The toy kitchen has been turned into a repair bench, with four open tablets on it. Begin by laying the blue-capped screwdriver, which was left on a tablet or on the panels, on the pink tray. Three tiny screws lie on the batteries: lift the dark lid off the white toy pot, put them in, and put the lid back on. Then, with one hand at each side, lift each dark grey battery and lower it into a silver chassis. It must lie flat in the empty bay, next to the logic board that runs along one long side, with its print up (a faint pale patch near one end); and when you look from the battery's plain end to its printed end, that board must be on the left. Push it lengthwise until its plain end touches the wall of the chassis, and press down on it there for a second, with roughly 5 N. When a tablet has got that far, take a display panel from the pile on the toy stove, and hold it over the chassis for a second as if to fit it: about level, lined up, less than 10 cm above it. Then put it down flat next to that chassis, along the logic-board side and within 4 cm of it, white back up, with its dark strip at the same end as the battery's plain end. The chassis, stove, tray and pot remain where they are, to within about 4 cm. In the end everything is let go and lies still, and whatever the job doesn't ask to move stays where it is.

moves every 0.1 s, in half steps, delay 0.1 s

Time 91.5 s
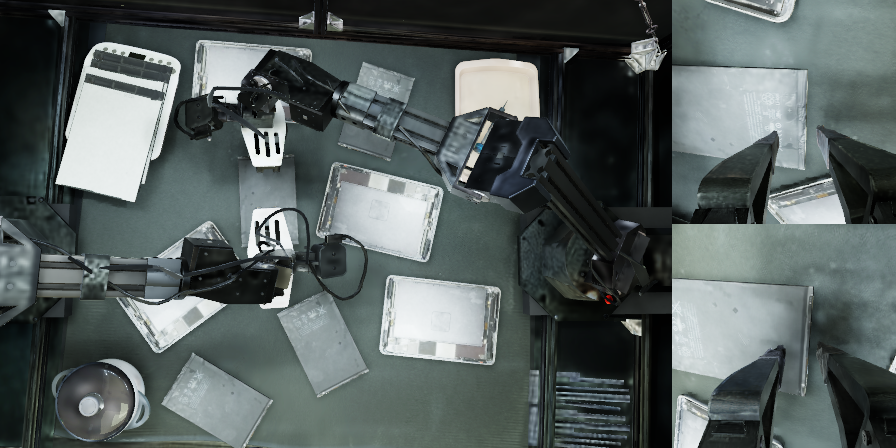C585 R482708291484595472490526596022 L485708254502598522505522403027

hold
hold
hold
hold
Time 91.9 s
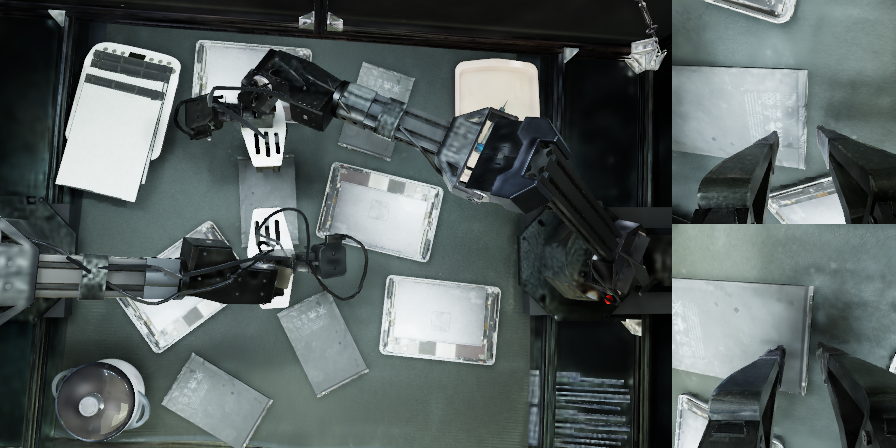C585 R482708291484595472490526596022 L486708254502598522506522403027

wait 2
R500504502 L498506500
R503506505 L496510499500502502500
R503510505500500498500 L494514500499502504500
R505514505 L490520501500500506500
R505518503499502496500 L490524501500500506500
R505518503 L490524502500500506500
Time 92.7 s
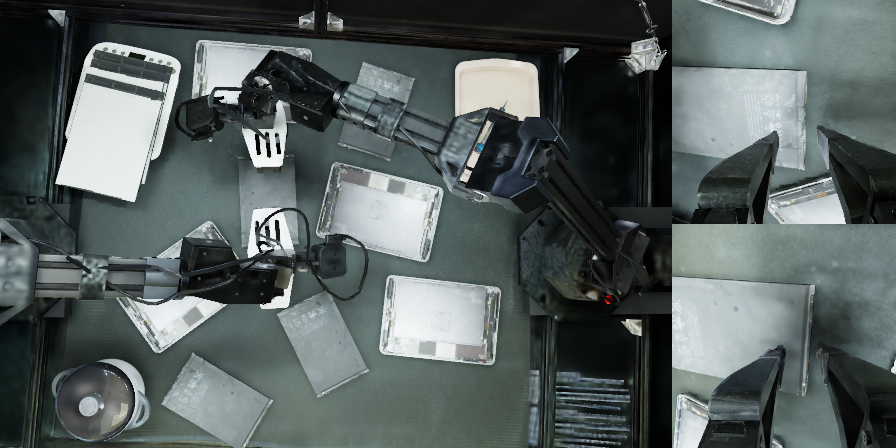C585 R482708291484595472490526596022 L486708254502598522506522403027

R507524504 L490526502500500508500
R507528502499502494500 L488528501502502508500
R507524502497502495500 L490524501501502506500
R507524502 L492518500
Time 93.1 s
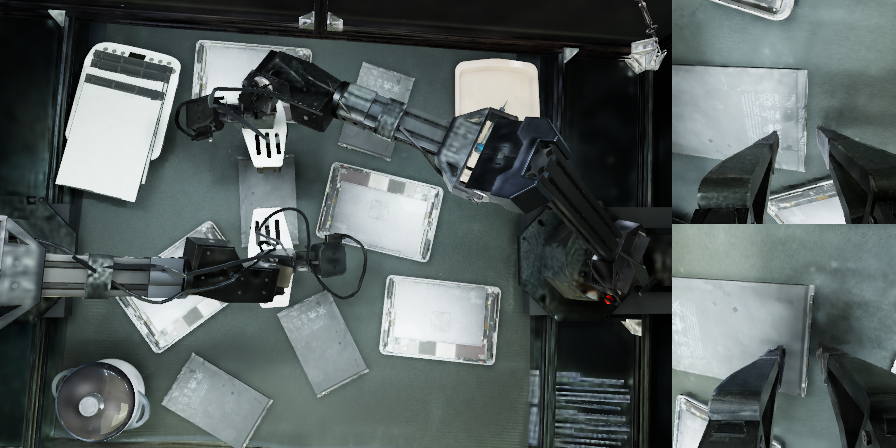C585 R482709291484595472490527596022 L485710254501598522505522403027

R505524505 L491520498
R505522503 L490520501500502506500
R503520503 L489520499500502506500
R501514506 L489518499500500506500
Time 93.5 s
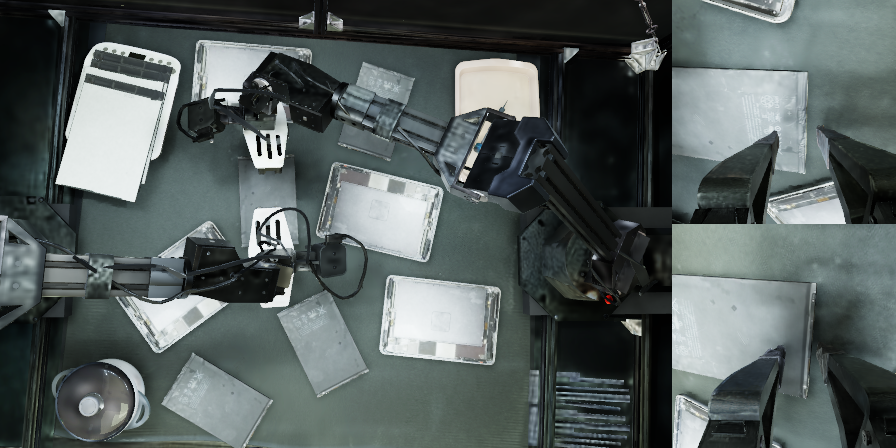C585 R483711290486595471490528596022 L485710254500598522505522403027

R501506506 L491514498
R501506506 L494508500
R503506503 L496504499
R503506503 L496504499
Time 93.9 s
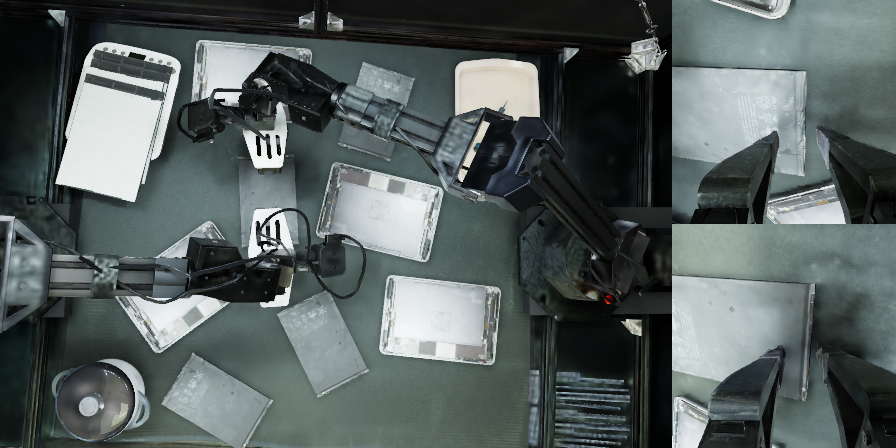C585 R482711291485594471491528595021 L485711254499598522505522403027

R503506503 L496504499
R503506503 L496504499
R503506503 L496504499
R503506503 L496504499
R502504501 L498504499
R502504501 L496504501
R502504501 L498504500
R502504501
R502504501
R502504501 L498504500
R502504501 L498504499
R502504501 L498504499
R502504501 L498504500
R502504501 L498504500
R501504498 L500502508
R500502492 L502500516500500500500
R499504488 L502500522
R498504486498498500500 L501500527
R500504484 L501500529
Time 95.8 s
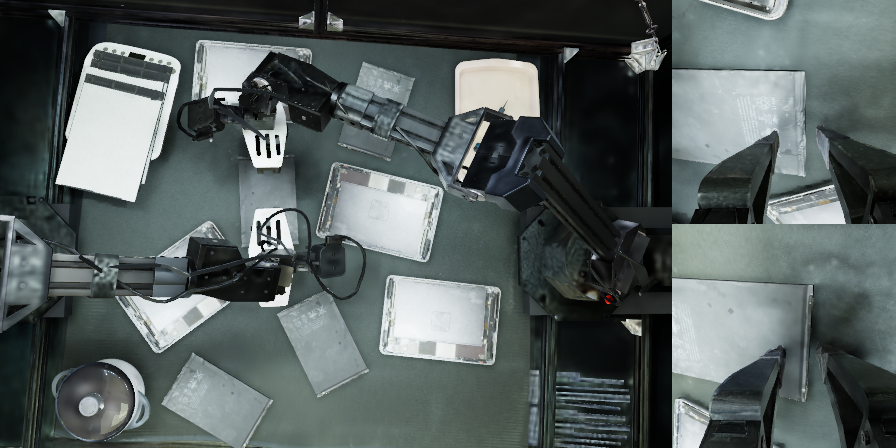C585 R482711291485594471492528596021 L485711255499598521503521402027

R499504480 L499500529
R499504473500494498500 L500500525502494500500
R499502471500494498500 L500500523
R499500471500494498500 L500498523
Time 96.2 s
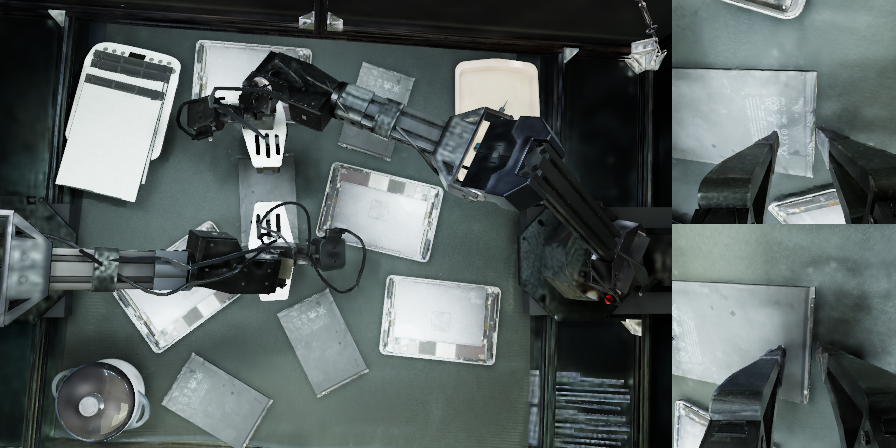C585 R482711291484594471492528596021 L484711257499598521504521402027

R498500468500492498500 L500498523
R498500468500492498500 L500498523
R498500468500492498500 L501498520
R498500468498492499500 L501498518
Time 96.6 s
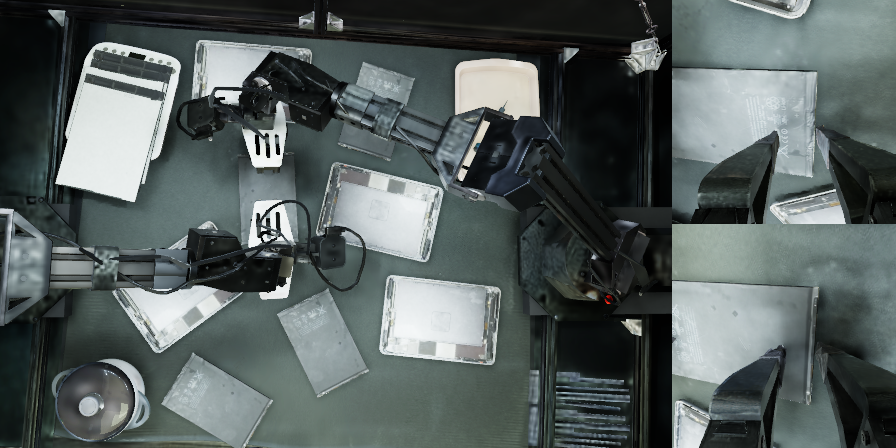C585 R482711291484594471492528596021 L484711257499598521504521402027

R498500468500492498500 L501498518
R498500468500492498500 L501498518
R498500468500492498500 L500498516
R498500468500492498500 L500498516
R498500468500492498500 L500498516
R498500468500492498500 L500498516
R498500468498492499500 L500498516
R498500468500492498500 L500498516
R498500468500492498500 L500498516
R498500468500492498500 L500498516
R493458471502492501500 L506466515501496496500
R488414476506492507500 L512434513502496491500
R481400459504494507500 L499424511502500493500
R472394441500496508500 L487424507502504493500
R469424421497508505500 L464450487501518496500
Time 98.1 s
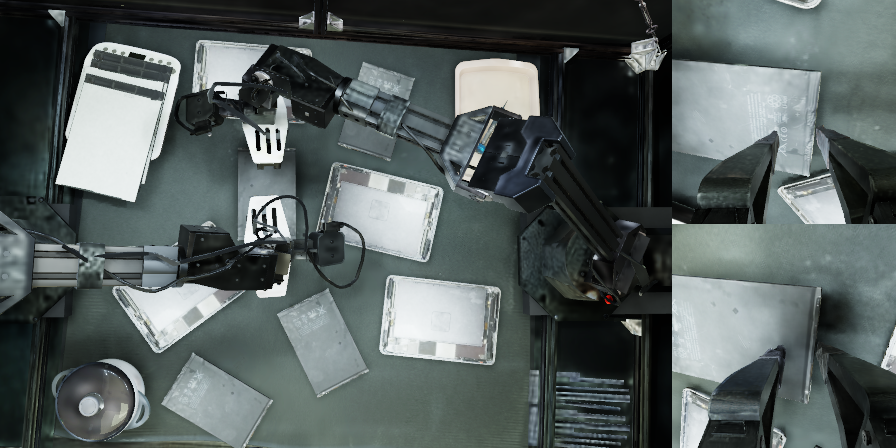C585 R482703292484595473494526596022 L483704258499598522505522403027

R469450403497518503500 L446468468501530498500
R471464404497508503500 L463480470501524496500
R468468399499510504500 L464484464501528496500
R465470397497518505500 L453488463503534495500
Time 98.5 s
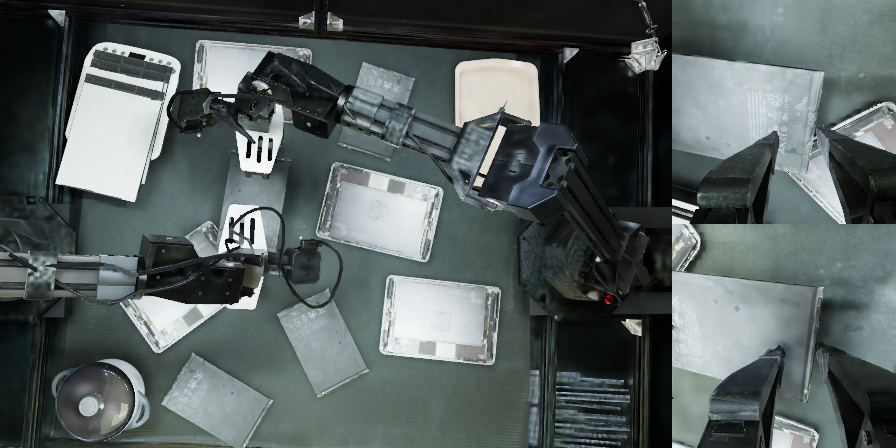C585 R480701287481595475510527596022 L474702254501598521491521403027

R467468405500510506500 L465488470503526495500
R466466401500510506500 L464488466500530494500
R463466398500518506500 L453490463501536496500
R458464387498524507500 L443490455501542496500
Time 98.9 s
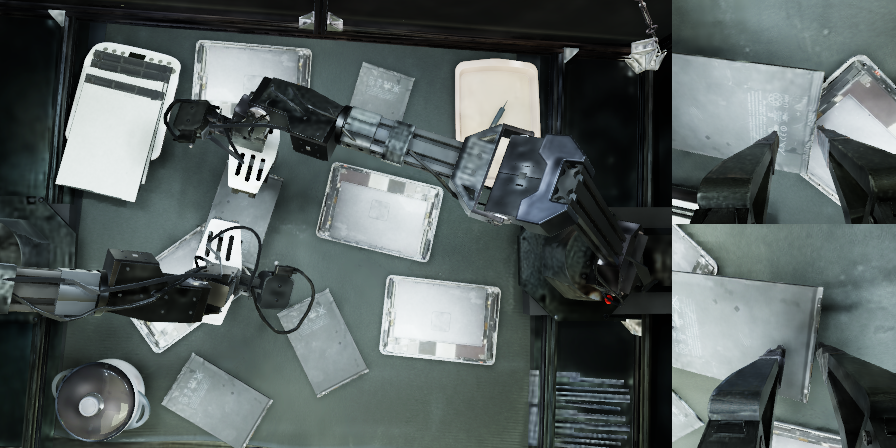C585 R477701280477595479527527593022 L465702249505598521474522406027

R457464383498524509500 L440492451501544496500
R459464382498526509500 L440494453501544496500
R459464382500526508500 L441494455501544496500
R455468381500526508500 L441494455501544496500
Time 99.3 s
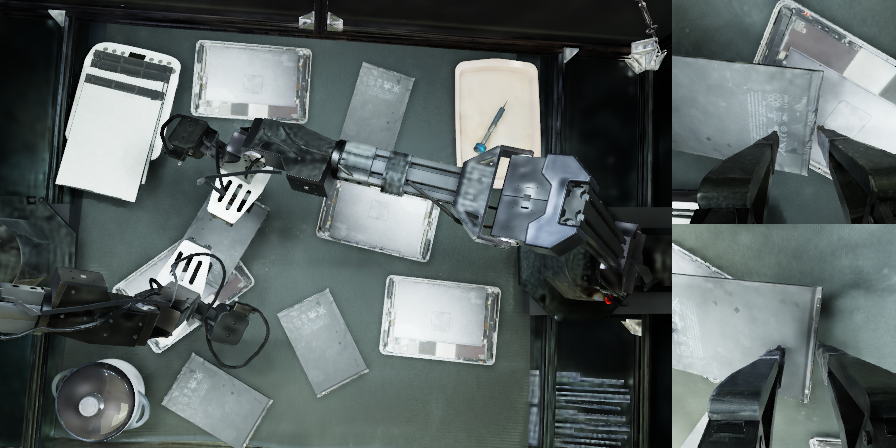C585 R471701268472595486551527582022 L452702241511598519449522417027

R451474381500524508500 L441496455501544496500
R451478381498526509500 L441496457499544496500
R453482382498524507500 L444496461499542496500
R464484400500510506500 L463498470499528496500
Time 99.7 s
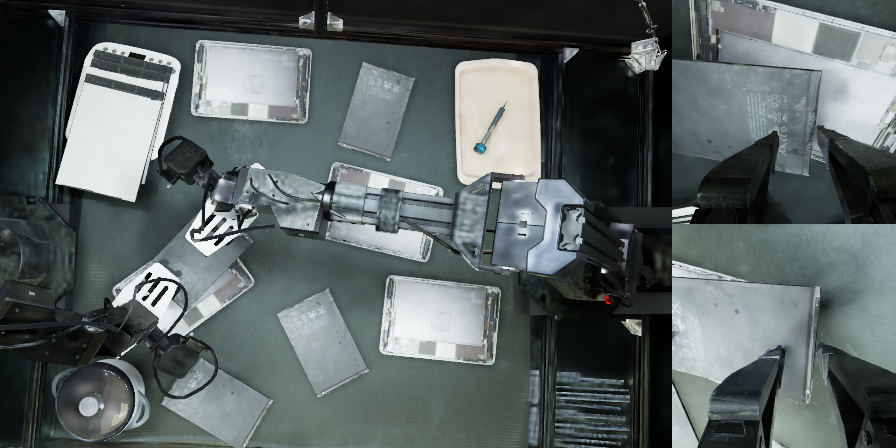C585 R466701258469595493568527568022 L441702235516597516432522431027

R469486413501508506500 L470502473499524496500
R470486423500510506500 L471506475500524498500
R471488427500510506500 L470506473500526498500
R475486436500504506500 L478504477500520498500
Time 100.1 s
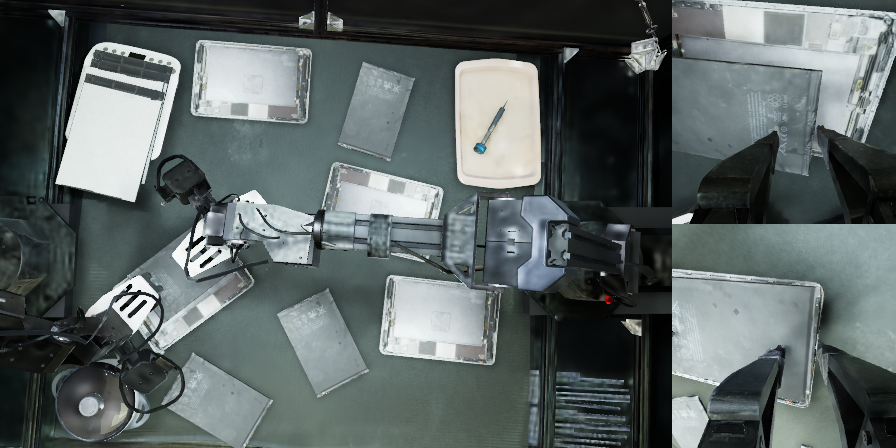C585 R463702252468595496575527560022 L436703232518597514424522439027

R483490449 L488508485500514500500
R489494457501496504500 L495512489500510500500
R490496461501494504500 L498514490500508500500
R491498459501494504500 L496516491500506502500
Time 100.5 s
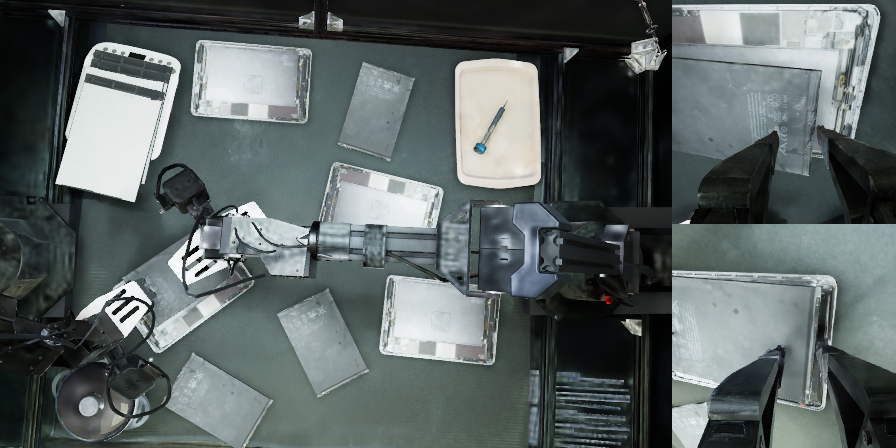C585 R462704251468595497576527559022 L435704232518597513422522441027

R492498461501494504500 L498514490
R496500460500494502500 L498514490
R500502459500494502500 L498514490
R499498457500492502500 L496510491
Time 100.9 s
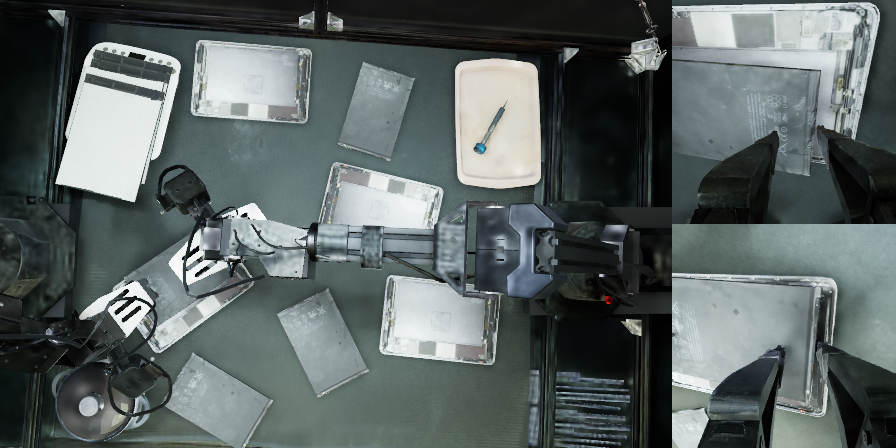C585 R462705251468595498577527558022 L434706232518598513422522442027

R498494459500492502500 L498506490
R498492461500492502500 L496504491
R498492461500492502500 L498504490
R496490462500492502500 L498504490
R496490462500492502500 L498504490
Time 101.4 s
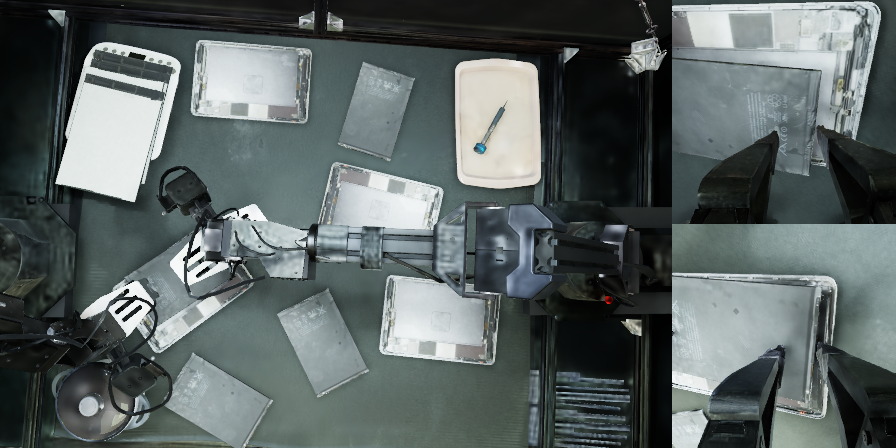C585 R462706250468595498576527559022 L434707231518598513421522442027

R497492466499494502500 L498502492
R497492474
R496490478
R496488483
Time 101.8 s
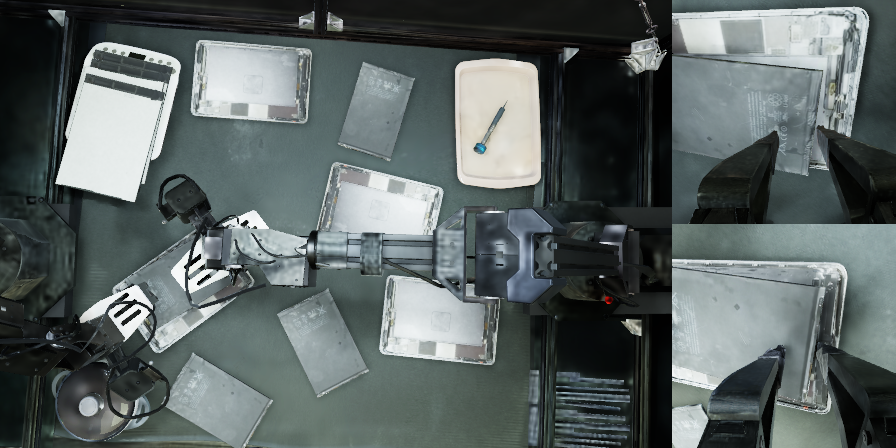C585 R462706248469595497576526560022 L434707230518598513421522443027

R495488487 L502498500500500500495
R495488487 L500500502502500500495
R495488489
R495488489 L502498501
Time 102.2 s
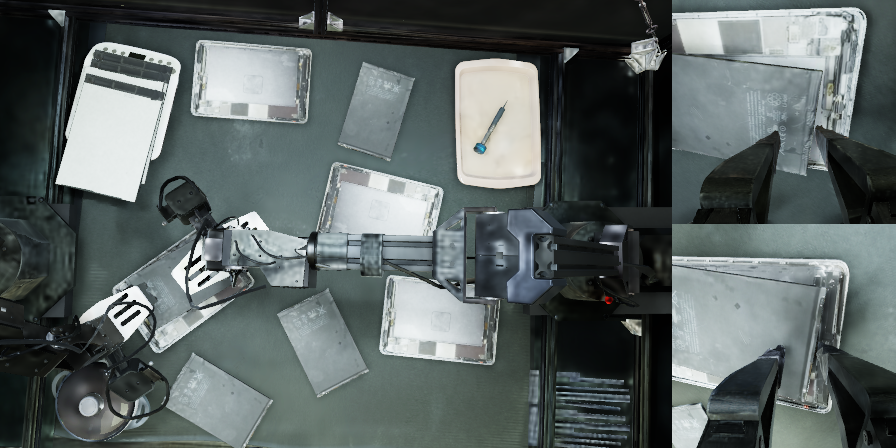C585 R462707248469595497576527560023 L433707230517598513421522443025

R495488489 L503498503
R493486489 L503498503
R493486489 L503498503
R493486489 L503498503
R493486489 L504498501
R493486489 L504498501
R482478488500496506500 L514496497500500498500
R474470488500496508500 L521492493499500496500
R470468487500496508500 L524490490499500494500
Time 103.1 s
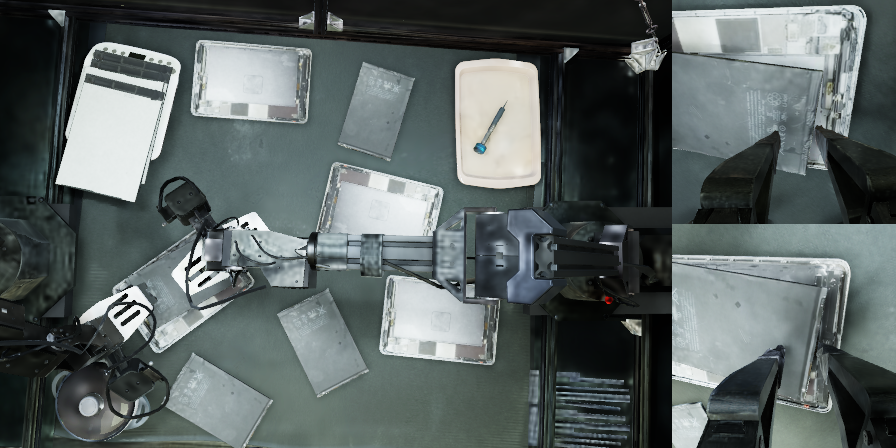C585 R462706248469595497575527560023 L433708230517598514421521443025

R474476494500498508495 L520492491499502494500
R479490497500500506494 L519494495
R482498501499500504495 L518496497
R484500500 L516496500
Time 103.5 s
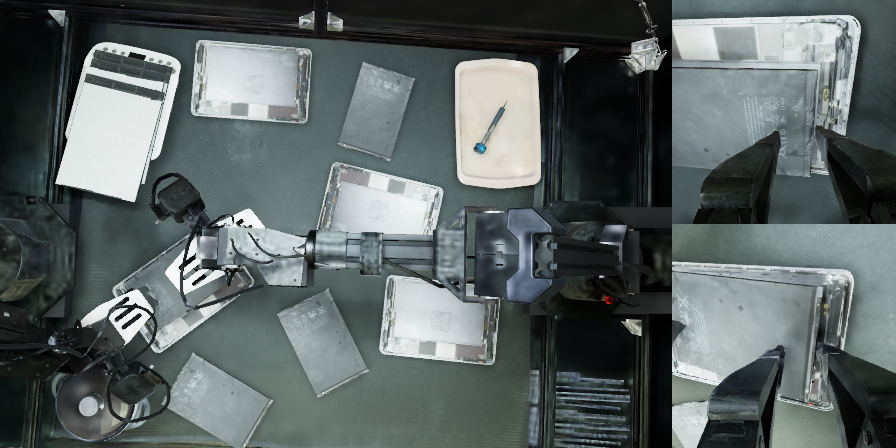C585 R460703249467594498575527561022 L434708229517598513421521443025

R488504495 L511498503501500498500
R494508491 L508502506
R496512491498500500506 L504506507
R498514490 L506504507
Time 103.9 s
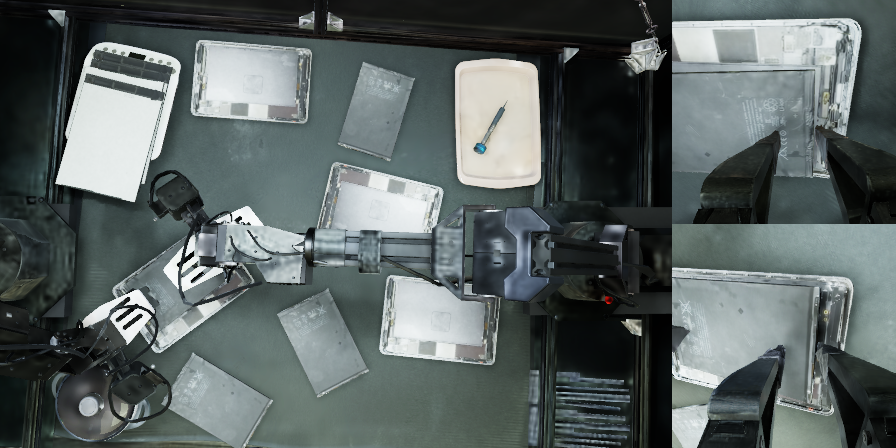C585 R460703250467594498574528561022 L434709229517598513421521443025

R498512490 L504502507
R498512490 L504498507
R498512490 L506498507
R498512490 L504498507
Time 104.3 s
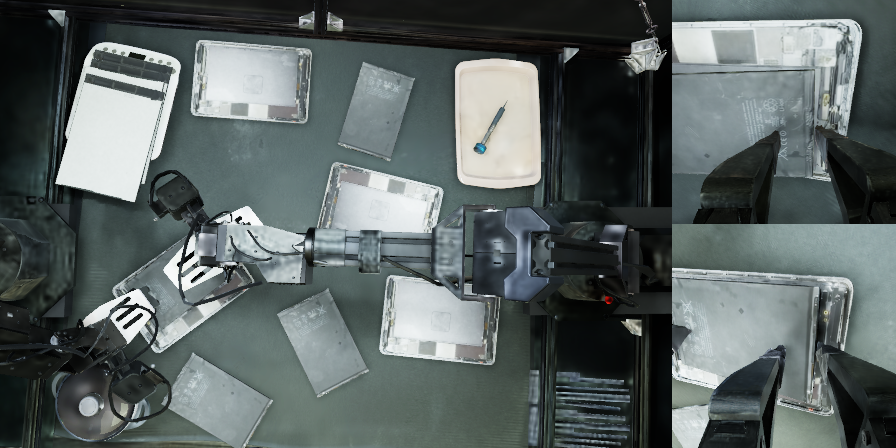C585 R460704250467594498574528561022 L434709229518598512421522443025

R498512490 L504498507
R498512490 L504498507
R498512490 L504498507
R498512490 L504498507
R498512490 L504498507
R498512490 L504498507
R498512490 L504498507
R498512490 L504498507
R498512490 L504498507
R495498481499498502500 L505500511
R494484470498498507500 L506502517
R499504473499498504500 L506504517
R500518477499498502500 L506504515
R501524479498498499500 L507504513
R501528481 L507504513
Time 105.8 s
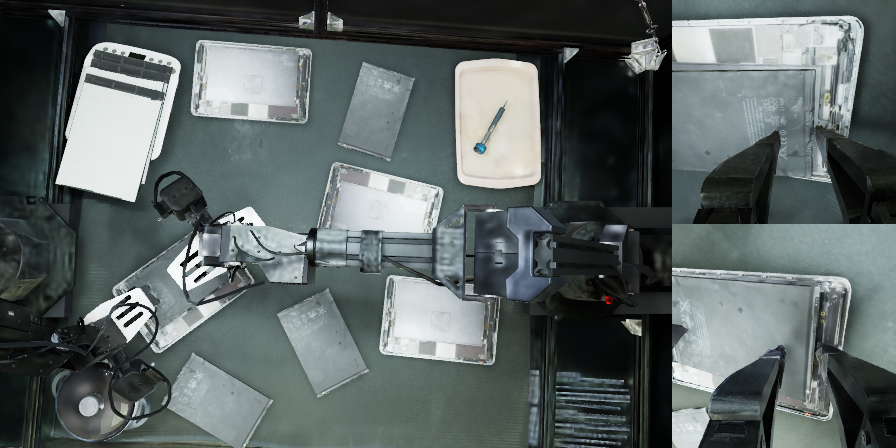C585 R460705250466594498574528561022 L434710229518598512420522443025

R502532483 L507502511
R502534485499498496500 L505500511
R502534485 L505502511
R500530484 L507504511
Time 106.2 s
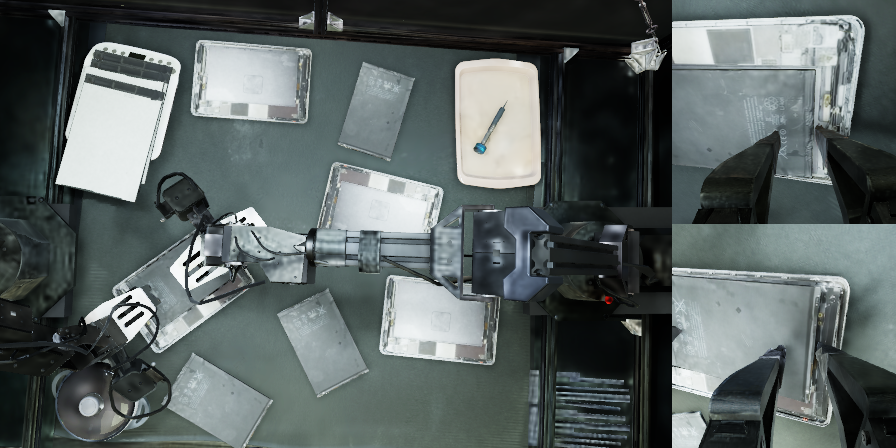C585 R461709250467594498575527561021 L434711229518598512420522444025

R498526484 L505506511
R498526484 L502506510
R496526485 L503508512
R496524485 L502506510
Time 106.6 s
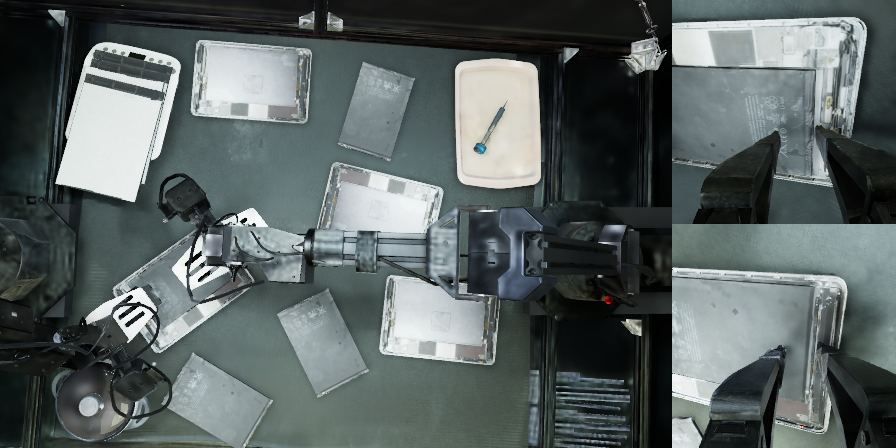C585 R461710250468595498575527561021 L434711229519597512421522444025

R496522485 L502506510
R497522482 L503506512
R497522482 L502506510
R497522482 L502506510
R497522482 L502506510
R497522482 L502506510
R497522482 L503506512
R497522482 L503506512
R497522482 L502506510
R497522482 L502506510
R497522482 L502506510
R497522482 L502506510
R497522482 L503506512
R502510493 L499502502
R507496504500500500500 L492496494500500500500
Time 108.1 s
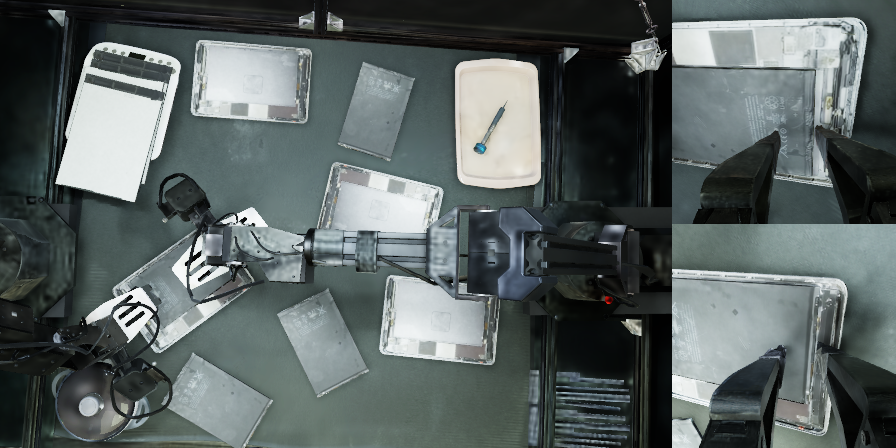C585 R461710250467595498574527561021 L434711229519597512421522443025

R507478502 L490482494499500502495
R505460503 L488470495495500505506
R506450509500502498490 L483472492487500514490
R505450521 L481482489481498521488
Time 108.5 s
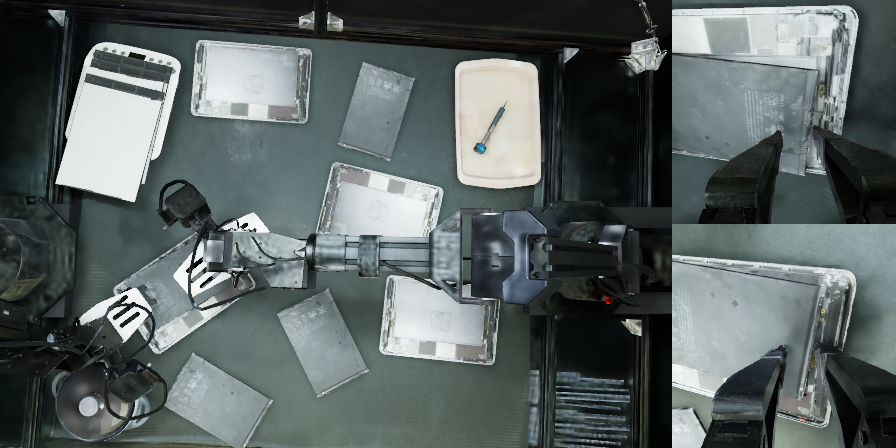C585 R463708246469595497573526563016 L431708229514598511419518445019

R500462533500506502493 L487490491486496516492
R499480544501508504495 L486494487485496514488
R500496548501508504500 L485496483484498517490
R502498549502508501500 L490496486487496512500
